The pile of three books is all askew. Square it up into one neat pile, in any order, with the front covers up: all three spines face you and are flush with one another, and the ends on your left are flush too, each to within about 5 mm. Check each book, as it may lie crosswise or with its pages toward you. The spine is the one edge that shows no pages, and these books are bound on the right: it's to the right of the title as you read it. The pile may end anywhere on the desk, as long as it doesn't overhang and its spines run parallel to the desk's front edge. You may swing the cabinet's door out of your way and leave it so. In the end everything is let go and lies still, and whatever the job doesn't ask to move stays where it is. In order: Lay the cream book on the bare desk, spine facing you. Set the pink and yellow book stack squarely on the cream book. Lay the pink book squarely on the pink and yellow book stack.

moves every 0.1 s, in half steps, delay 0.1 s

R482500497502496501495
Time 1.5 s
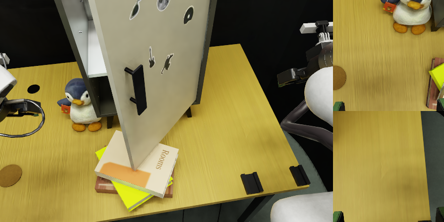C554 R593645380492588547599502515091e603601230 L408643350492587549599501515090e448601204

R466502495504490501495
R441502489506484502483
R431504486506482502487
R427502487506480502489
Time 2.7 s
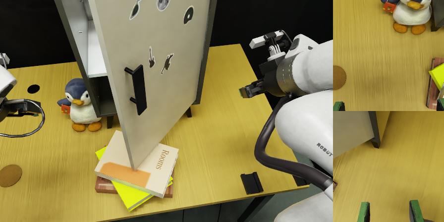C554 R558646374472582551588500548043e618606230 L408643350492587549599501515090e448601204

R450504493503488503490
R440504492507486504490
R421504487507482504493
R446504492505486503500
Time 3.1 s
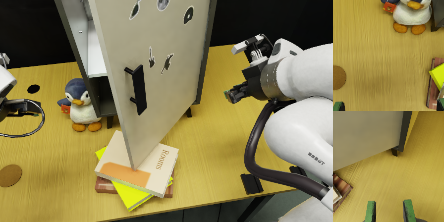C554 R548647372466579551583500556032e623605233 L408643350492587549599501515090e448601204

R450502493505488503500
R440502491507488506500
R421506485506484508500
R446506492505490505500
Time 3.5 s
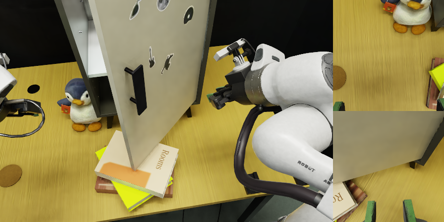C554 R534647370458575550576500565032e627601239 L408643350492587549599501515090e448601204

R450504495505490505500
R442502493505488505500
R421504487506484508500
R427504502505488505500
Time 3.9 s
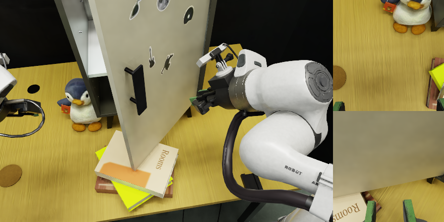C554 R521648368450572549570500571032e627595247 L408643350492587549599501515090e448601204

R436502514503494503500
R451500520
R464500519
R476500514
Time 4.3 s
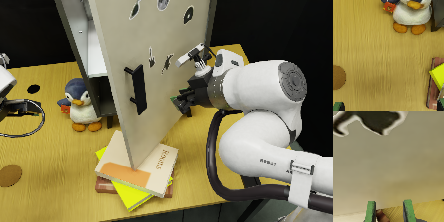C554 R510648370447570548567500574032e622587257 L408643350492587549599501515090e448601204

R478500513
R475500510499504502500
R475500508499508502500
R471500509502510501500e450486495
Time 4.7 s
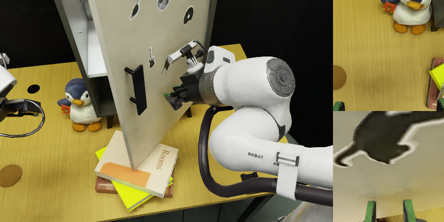C554 R505648372447570549568501573032e617583261 L408643350492587549599501515090e448601204

R467500514501512498500
R458500518501514498500 L504502499498510499495
R455500521500514500500 L508506500494518498495
R457500524502514501500 L515508500492528498486
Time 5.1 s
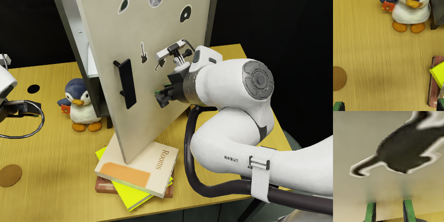C554 R498648375452570553574500567032e606581261 L409644350494588548599501510088e447600204

R458500526500514500500 L516508502490534499491
R457500528501516498500 L517510498488536499483
R457498530501516498500 L515510498488536499491
R460500533500516500500 L515508500489538501483
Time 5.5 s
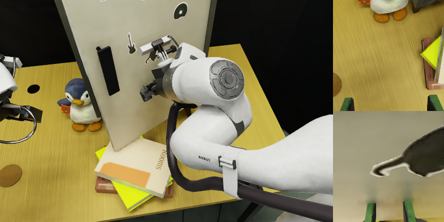C554 R490648380458570558581500559032e594579263 L413646349505591541599501486071e439597206

R462500533500514500500 L515508500489538501491
R464500536500514500500 L515510498489536503484
R464500536501514498500 L515510500489536503492
R466500536501512498500 L515508498491536504485
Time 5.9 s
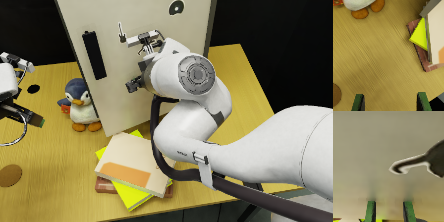C554 R483648387464570562586500550032e582579265 L416648349513594531591501459053e430594210

R472500534500512500500 L511508499493532504492
R479502525500508500500 L506504500495522503493
R484502521500506500500 L506504500495516503492
R485502517500506500500 L506504500495516503492
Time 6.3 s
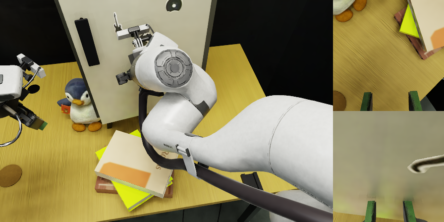C554 R478648393468569565590500544032e574579269 L419650349517596524581501441041e425591214

R489500518 L506504500495514503492
R490500514500504500500 L504502501498512501500
R491502512498504499500 L502502501498512501500
R491502512500506500500 L502502499498512501500
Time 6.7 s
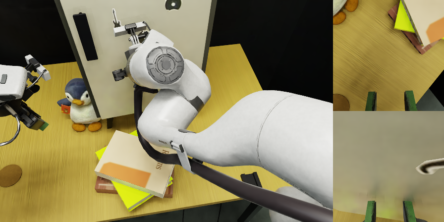C554 R476648396470569566591500541032e571579271 L420651349517596520575500434033e424590216

R488500513 L502502501495512503500
R493500511 L502500501498508501500
R497500505
hold
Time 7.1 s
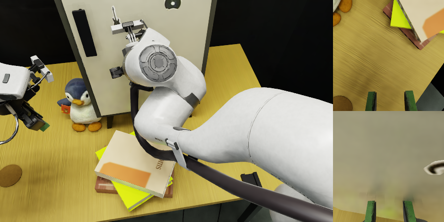C554 R475648398472569566592500539032e569580272 L421651349517597517570500429033e422589218

hold
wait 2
R505510489497494497500 L502508499
R514518477495486497500 L507516498499502502500
R531532452489472495500 L513532497497506503500
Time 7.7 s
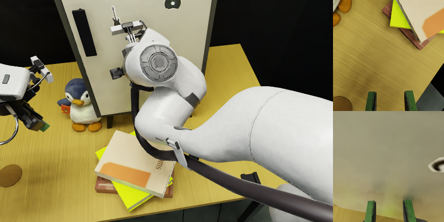C554 R475649396471570565591499542032e571579273 L421652348517597517570500428033e422589218

R526524463490476497500 L509524498
R531532452488472497500 L511530499497506503500
R520518470495478497500 L504516499
R535536447489468493500 L514534495497506503500
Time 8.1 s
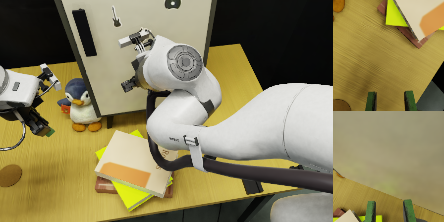C554 R481655388462575554582500558032e581576275 L423658347516598514567500425033e422589218

R523520467495476495500 L508520500
R538534444487468493500 L515534498499504504500
R546542436489456487500 L517542498499506504500
R558558420483446485500 L523558492497510505500
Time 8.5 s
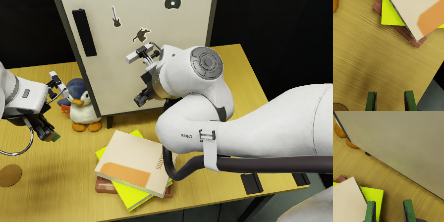C554 R487663379457581540566498575032e591575277 L426663347515598512564500423033e421589219

R554550446488446484500 L522556495497510505500
R547552463487448480500 L520550495497510505500
R542552480489448479500 L522552495497510505500
R541552486490448477500 L520556495497510505500
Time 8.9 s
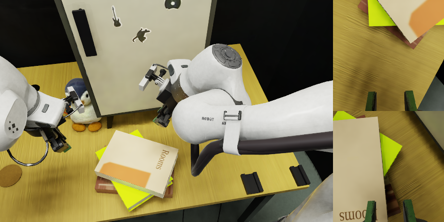C554 R498675368459590515533499595032e600575280 L430675345513599508558500418033e421587221

R540552490494450476500 L522554495496510507500
R540552490496450474500 L522554495496510507500
R540552488501450473500 L522554495498510506500
R542552490501450473500 L520554495498510506500
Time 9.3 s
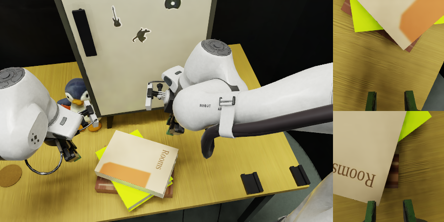C554 R507686366474597499495499600032e597574286 L435686343509600505551500414033e421584226

R539548492504452476500 L518552494498508506500
R537546493506454477500 L519548497497508505500
R528534495506468485500 L515536500499506504500
R516522494503480490500 L509522498499504504500
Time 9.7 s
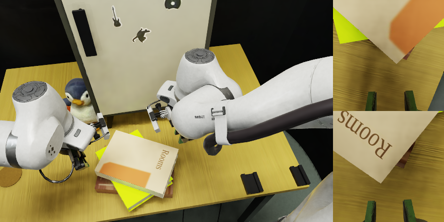C554 R514696364491600497464500593032e593574291 L439695342506600503546500411033e421582232

R507506498503490497500 L502508501
R502502499
hold
hold
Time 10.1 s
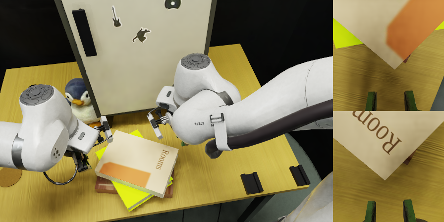C554 R516699364496600498456500590032e592574291 L440698342505600502544500410033e422581234

hold
R503512497 L501514498
R503524497 L501526496
R500550494 L505552495
R495568495 L505566495
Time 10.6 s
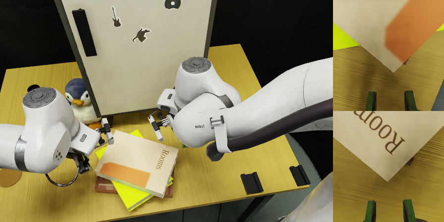C554 R517702363496600498456500590032e590574292 L440702341504600502544500410033e422579237

R487568493 L511568499
R485556494499498502500 L516556502
R486524496 L512528503
R488514497 L510514503
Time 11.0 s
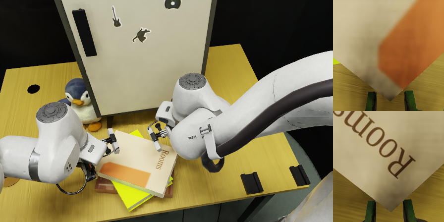C554 R515714362495600498456500590032e584575299 L442714341504600502544500410033e425576248

R486508496 L512508503
R483508493 L515506504
R483504495 L515504504
R486500498 L513498505
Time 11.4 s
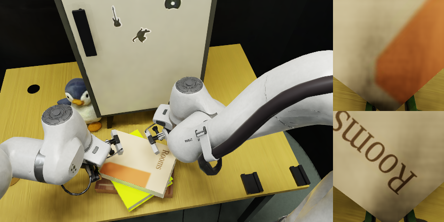C554 R513716361495600498455500589032e581576300 L444716341504600502544500410033e426575252

R486500498 L515498504
R482500497 L517498505
R480500497 L519498505
R478498496 L522496504
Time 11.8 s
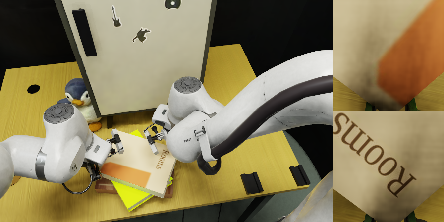C554 R513716361496600498455500589032e581576301 L445716342504600502545500410033e426575253

R476496496 L524494504
R476490496 L524488504
R474484495 L524482504
R474474495 L524474504
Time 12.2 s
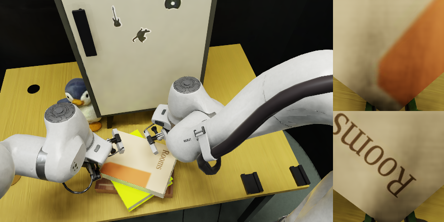C554 R513716361497600497455501589032e581576301 L445715342503600501545500411033e426575252

R472464497 L523468506
R472466495 L523472506
R470472496 L521478506
R470482496 L521488506
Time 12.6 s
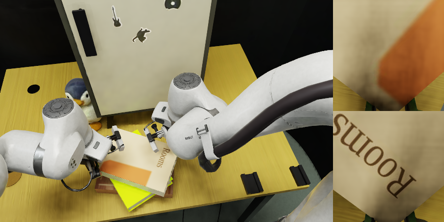C554 R513713361497600497455501589032e583575299 L445711342503600501545499411033e425576248

R470486496 L521492506
R470488494 L521492506
R470488494 L521492506
R470486496 L521492506
R470486496 L521492506
R470486496 L521492506
R470486496 L521492506
R470486496 L521492506
R470486496 L521492506
R470486496 L521492506
R470486496 L521492506
R470486496 L521492506
R480486499 L531492506503500497500
R487486501 L540492506
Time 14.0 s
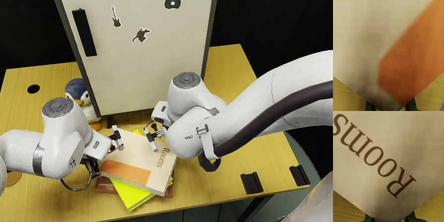C554 R513712361497600497455501589032e584575298 L445711342503600501545499411033e425576248

R509486504501496504500 L562490508503498497500
R523484508501494504500 L576490510503496497500
R536484512501496504500 L590488513503496497500
R541484511501496504500 L593488516503496497500
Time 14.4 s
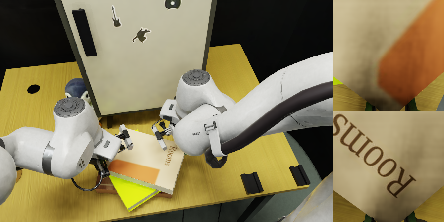C554 R521712363497600497453501588032e587575297 L453710342503600501547500412033e426576249

R529484508501496504500 L579488513
R529486510 L581490515503498497500
R534486513501496504500 L584490518503496497500
R540488515501496504500 L590490520503496497500
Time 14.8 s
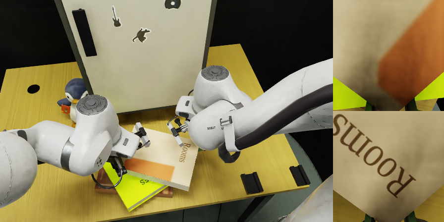C554 R532711366497600497451501587032e592574293 L466710343503600501550500413033e429575254

R539486516501496504500 L591490522503496497500
R537488518501494504500 L587488523503496495500
R537490518501494504500 L587488523503496495500
R538492522499494502500 L588490525503496495500
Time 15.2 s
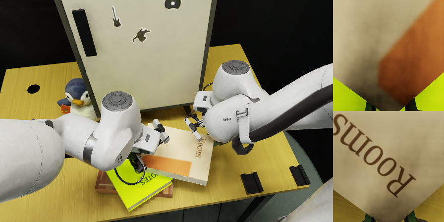C554 R545710371497600497448501585032e596574291 L479710346503600501553499415033e434574262

R535492526499492502500 L588490527503494497500
R535492526499492502500 L588490527505494497500
R534500530499490504500 L588494527505492497500
R529508530499488504500 L586500527503490497500
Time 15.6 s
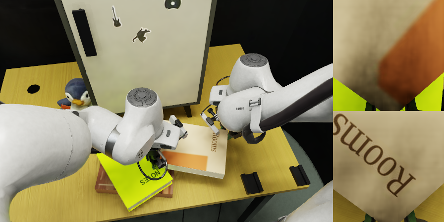C554 R557710377497600497444501583032e598574292 L493710349502600501557500418033e440574269

R525510531499490502500 L579502529503490495500
R522518533499490502500 L579510529505490495500
R519522536499486502500 L578514527505488495500
R519524532499486504500 L576514524505488497500
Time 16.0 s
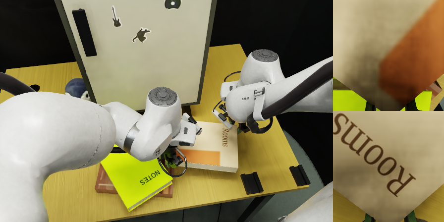C554 R566712383497600497439500579032e596574297 L503713351502600501562499422033e446576276

R514530533499488504500 L573520528503488497500
R512534534499486504500 L571526527505486497500
R512540532498486501500 L570528525505486495500
R510540532498486501500 L570528527505486495500
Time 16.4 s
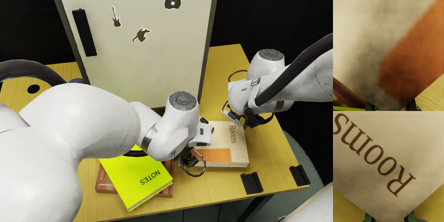C554 R574720393497600497430500571032e591576308 L516720354502600502571500429033e454580286

R503532528497486503500 L561520526503488495500
R504528524497488503500 L559518526505488495500
R497520512498492501500 L546510522505492497500
R492514506499492502500 L538506520505494497500
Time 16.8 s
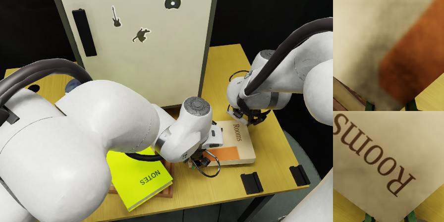C554 R579727400498600497424501565032e585580319 L525727356502600502577500436033e461584293

R490512506497492503500 L536500520503494497500
R492514506497494503500 L538502522505494495500
R491514504497496503500 L532502521505496495500
R487508501497496503500 L528498520505496495500
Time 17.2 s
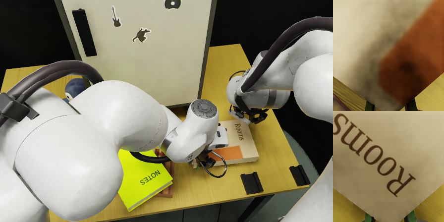C554 R581730403498600497421500561032e584582323 L529730356501600502579500439033e464587296

R486506496 L526496519503498497500
R488506499498496501500 L526496519503496497500
R486508496 L524496519503496497500
R488508499497496503500 L528496520505496495500
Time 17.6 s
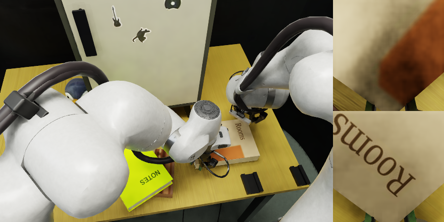C554 R582732404498600497419500559032e583583325 L531732357501600502581500441033e466588297

R487506495 L524494521505498495500
R486502492 L520492520505500495500
R482498489 L514490516
R482498489 L514488516
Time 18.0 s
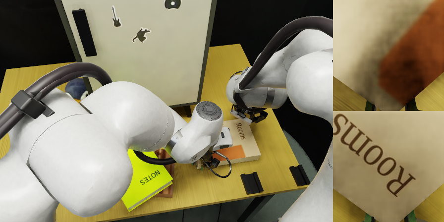C554 R583733405498600497419500558032e582584327 L532732357501600502582500442033e467589298

R482498489 L514488516
R482498489 L514488516
R482498489 L514488516
R482498489 L514488516
R482498489 L514488516
R482498489 L514488516
R482498489 L514488516
R482498489 L514488516
R482498489 L514488516
R482500491 L514490516
R480502491 L512492518
R481504493 L510496515
R483508495 L510500515
R488508499 L511502513
R490506499 L508502510
R493504502 L505500505
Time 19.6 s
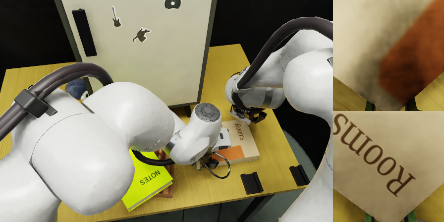C554 R582735406498600496419500558032e582585328 L532734357502600503581500442033e468589298

R497504503 L499502502
R504496509 L495494497
R510488515 L486488490
R512462511e525486482 L477462486
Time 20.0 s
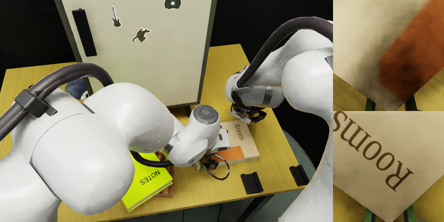C554 R582735407497600496419500558032e582585328 L531734357503600504581500442033e467588298

R507440504498504499500e533476461 L473440487500502500500
R485426477498514499500 L451432491499510502500
R464432455498522499500 L432440492498518501500
R453454442500524500500 L422460496498520499500
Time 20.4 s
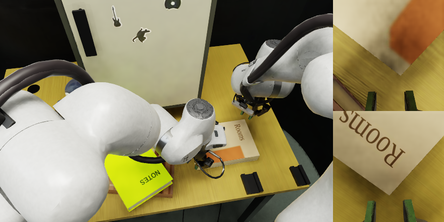C554 R582723406497600496423500564032e587580321 L524723355503600504578501438033e459582290

R458464446500524500500 L430470498499518498500
R462470449500524500500 L434478499500518500500
R472480466500514500500 L457486499500512500500
R470480463500514500500 L454482500500512500500
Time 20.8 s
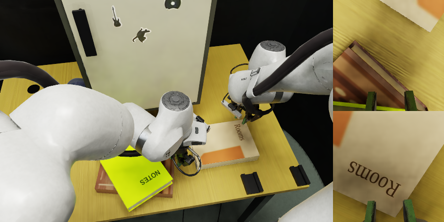C554 R574716397496600496434500575032e591576309 L512718355503600504570500428033e452578284

R468480458498520499500 L448478501498518499500
R452470446500522500500 L429472504498518499500
R467476462500514500500 L452480502501512498500
R474486464500514500500 L457486499501514498500
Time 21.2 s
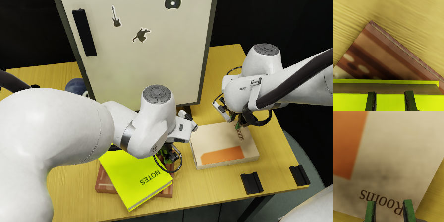C554 R565711387495600497445500584032e594575299 L499713356504600503561500421033e445576277

R464488457498520499500 L448484503500518500500
R447484443500522500500 L426474507500520500500
R467486460500514500500 L452480502500512500500
R472494466500514500500 L457490499498514499500
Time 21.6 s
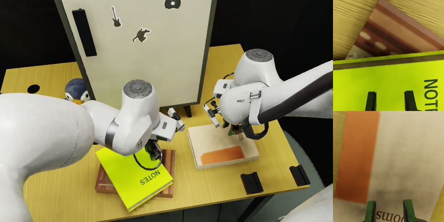C554 R558708379495600498457500590032e596574291 L489709357504600503551501414033e441575272

R461500461498520499500 L448496503498520499500
R442498443500522500500 L425490509498520499500
R463496461502514501500 L451490504501514498500
R469498467502514501500 L458496501500516500500
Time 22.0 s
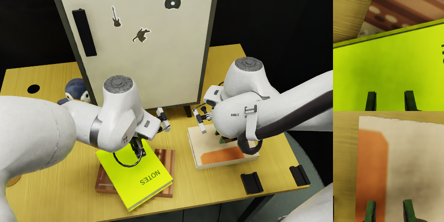C554 R549708370495600498469500595032e597574286 L478708358505600502539500408033e437574269

R459500460499518502500 L447500505500520500500
R442500445500520500500 L425500509500522500500
R462498463500514500500 L451496506500514500500
R467498469500514500500 L460498502500516500500
